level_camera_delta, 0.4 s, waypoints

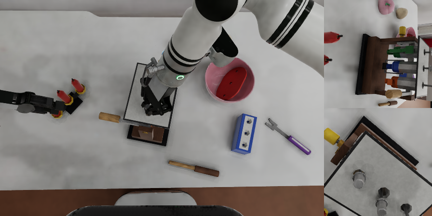R -14 552 159, -30 94 -18, 51 0 -86, 12. L -224 553 155, 84 54 -2, 54 -84 -1, 39. Camera 782, 3 96 27, 100 -3 0

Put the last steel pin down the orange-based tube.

R501503499500500500514 L500500500500500500499
